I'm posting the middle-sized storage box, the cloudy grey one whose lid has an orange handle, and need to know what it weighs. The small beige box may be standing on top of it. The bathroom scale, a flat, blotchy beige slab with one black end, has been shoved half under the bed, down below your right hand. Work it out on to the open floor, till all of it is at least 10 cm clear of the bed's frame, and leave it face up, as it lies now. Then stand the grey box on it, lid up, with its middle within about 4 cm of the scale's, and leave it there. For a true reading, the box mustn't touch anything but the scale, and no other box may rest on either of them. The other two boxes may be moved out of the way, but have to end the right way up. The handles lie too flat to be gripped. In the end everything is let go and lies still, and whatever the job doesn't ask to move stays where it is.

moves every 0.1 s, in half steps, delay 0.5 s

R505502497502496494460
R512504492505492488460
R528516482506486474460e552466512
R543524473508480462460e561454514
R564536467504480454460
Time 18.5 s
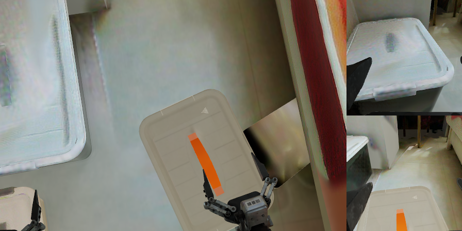C579 R526724272473526593596498529102e572664124 L417720260501520598600501498102e426666102

R579544461501484449460
R595558459492492447467
R605568460485502449481
R600582466483510458500
R592592470481514466500
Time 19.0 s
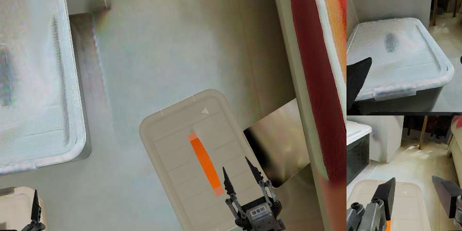C579 R533727269468527591589476539041e580658126 L417720260501520598600501498102e426666102

R573608480481516479500
R559616489483518489500
R534626497487514500500
R519630502491512508500
R502626507494510516500
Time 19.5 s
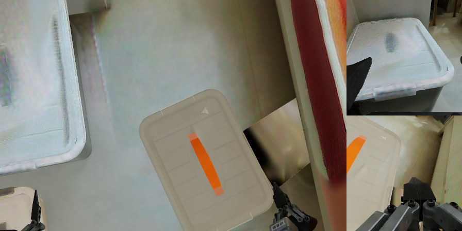C579 R557744259482548586571446545000e583651125 L417720260501520598600501498102e426666102

R490620510498506519500
R488596508500504516500
R492578506500504513500
R495552503498502509500
R496532502
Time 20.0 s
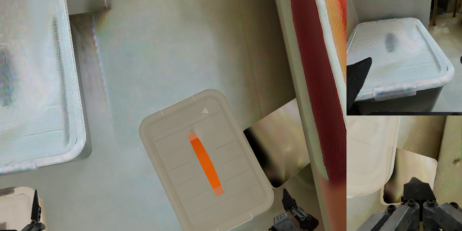C579 R568773257494558581575449542000e580666130 L417720260501520598600501498102e426666102

R496512502
R497504500
hold
hold
R488500495502498501500
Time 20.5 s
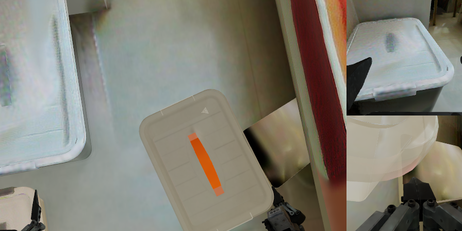C579 R565792259490557581581458540000e578680137 L417720260501520598600501498102e426666102

R478498492502494501500
R472498490499494502500
R473498488499494502500
R471496492496496507500
R468496492494498513500
R465494492491500524500
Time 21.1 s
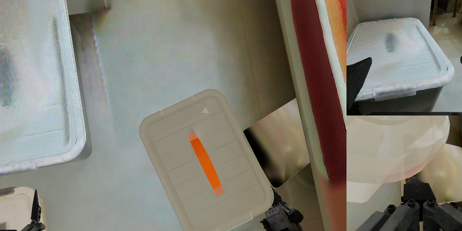C579 R564793259488557581581458541000e577681137 L417720260501520598600501498102e426666102

R462494490486502533500
R460492488482504537500
R459492490478506539500
R456492490476506535500
R455492492476506532500
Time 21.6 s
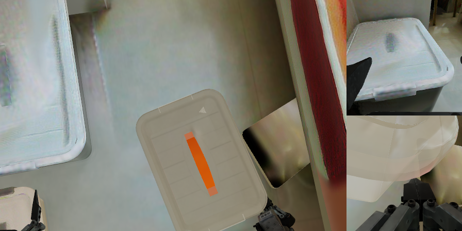C579 R557793256482559579583466544000e578680137 L417720260501520598600501498102e426666102

R454490493477508531500
R455492494477508528500
R454492496478506523500
R453490495478506521500
R451492493478506521500
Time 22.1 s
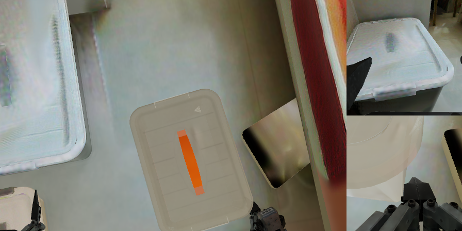C579 R545793251465565568591505542000e580679138 L417720260501520598600501498102e426666102

R448492494478506521500
R451492493480506518500
R449492492483506514500
R480498496488510508500
R510502503493512505500e506498502
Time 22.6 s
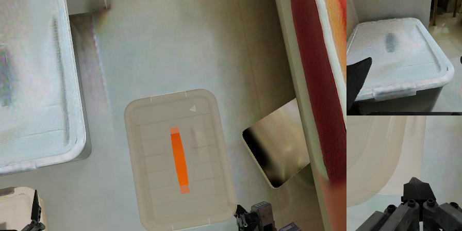C579 R534792248455570556589533530000e580682139 L417720260501520598600501498102e426666102

R529506506499510502500e517492504
R531510500498506499500
R518506497
R510502500
R504502498
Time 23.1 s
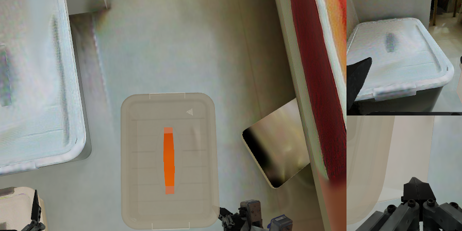C579 R525791246450572549586548517000e577685140 L417720260501520598600501498102e426666102

hold
hold
hold
hold
R521500507502508494500
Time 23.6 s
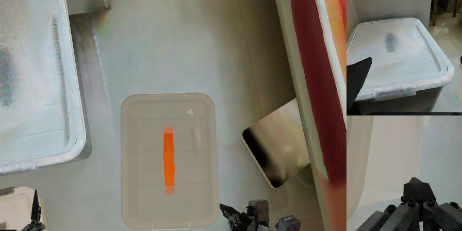C579 R529792247452572550586549513000e578684140 L417720260501520598600501498102e426666102

R537500515505514488500
R561496527507526479500
R582494536507536472500
R589498534505536468500e470500483
R588502531502532466500e484506497
R586510524499526460500
R587518523496524458500
R591530518493520455500e498540534
R599542514490518453500e511546550
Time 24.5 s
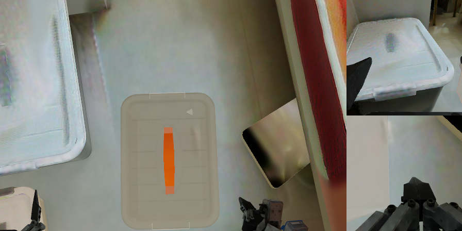C579 R544793252477577560595532495000e570684136 L417720260501520598600501498102e426666102

R585542516489518463500
R569538520493520474500
R549526517497516485500e506532543
R532518511498510490500e523518535
R514506509499502494500
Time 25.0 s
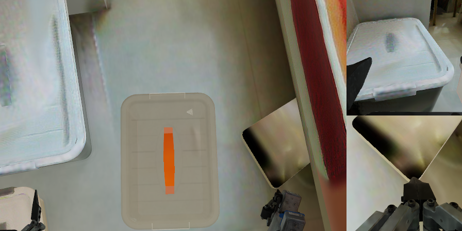C579 R571799257523579557596492472000e566690139 L417720260501520598600501498102e426666102

R498504506
hold
hold
hold
hold
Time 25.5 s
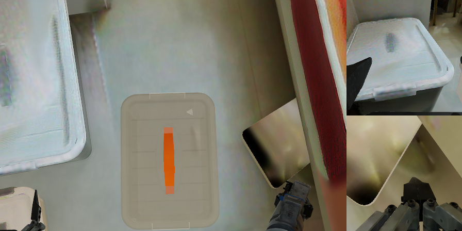C579 R586805259545575549588472461000e567698149 L417720260501520598600501498102e426666102

hold
hold
hold
R505506509503502500500
R510514519504504498500
R520530532510506498500
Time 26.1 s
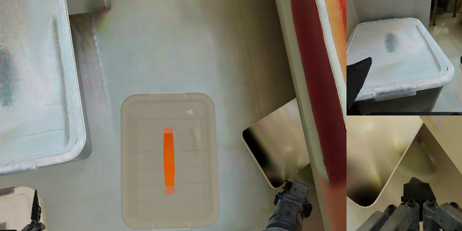C579 R586806260545575549588472461000e567699150 L417720260501520598600501498102e426666102

R526542544513506497500e512526549
R523540535510504498500e518522548
R521528531508504496500
R507516516
R498506512
R491496508e515498510
R491494505e519496508
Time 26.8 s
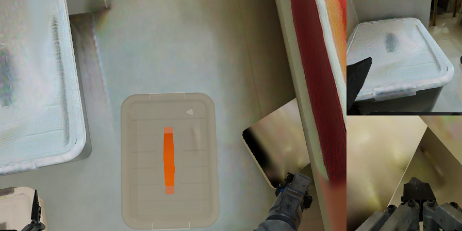C579 R590812268548570553586475455000e567703156 L417720260501520598600501498102e426666102

R487492510
R483492512
R477494515503498503500
R470494517
R465494518503496505500e508500509
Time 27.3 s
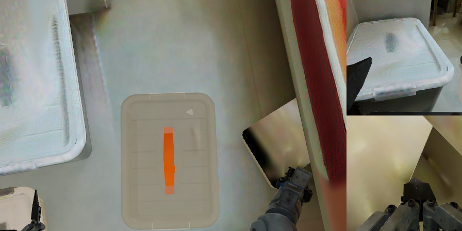C579 R591815271550568554585475453000e568705161 L417720260501520598600501498102e426666102

R459494521505496507500e511500509
R458494523503496505500
R455494523502496507500
R450494523504496508500
R448494522505494509500
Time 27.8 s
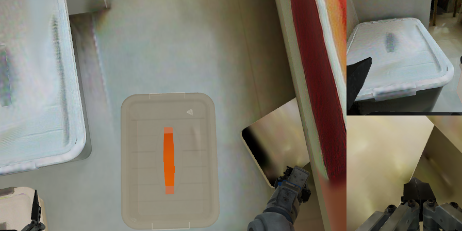C579 R590814272550568553585475453000e569705162 L417720260501520598600501498102e426666102

R454492519505494509500e506500505
R460492517505496507500e509500508
R496496515507500501500
R530500511510504498500
R552504522509506495500
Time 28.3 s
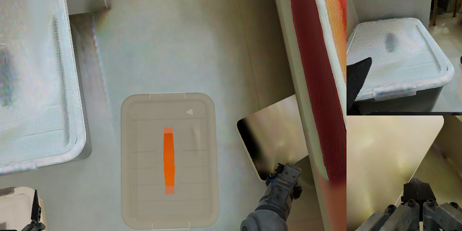C579 R584814274547569555586478454000e570705163 L417720260501520598600501498102e426666102

R561508529506508492500
R541506526504506495500
R523502519
R507496514
R500490513501500498500
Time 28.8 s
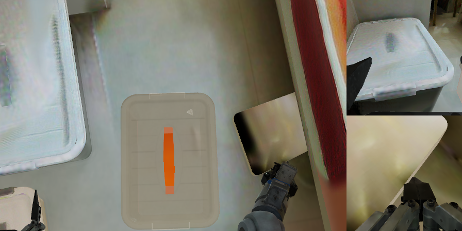C579 R582814277545567559587483453000e571705164 L417720260501520598600501498102e426666102

R494490516
R490488518
R488488524504500501500
R484488529507500501500e504504517
R481490533509500502500e505506519
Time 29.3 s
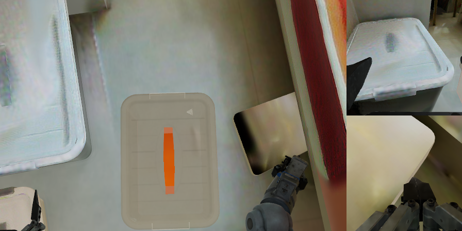C579 R589815281549565558585481450000e571707169 L417720260501520598600501498102e426666102

R481494533506498502500
R482494534507498504500
R480492540509498505500
R478492539509500505500
R477494541509500505500
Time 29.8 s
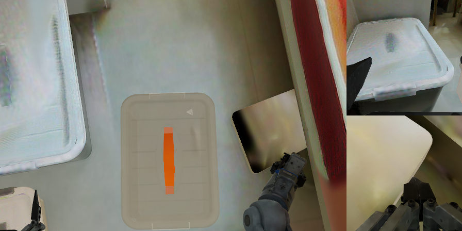C579 R588814283550564559584482449000e571708170 L417720260501520598600501498102e426666102

R477494541511498506500
R477494541511498506500
R475494539509498505500
R474494541509498505500
R474494541511496506500e501506524
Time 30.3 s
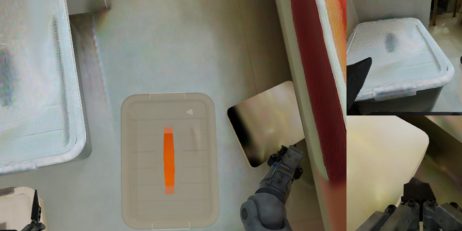C579 R586814290549562561584486447000e570709174 L417720260501520598600501498102e426666102

R475494539508496506500e504504524
R477494538506496505500
R474494541509496505500
R474494541511496506500
R475496537508496506500
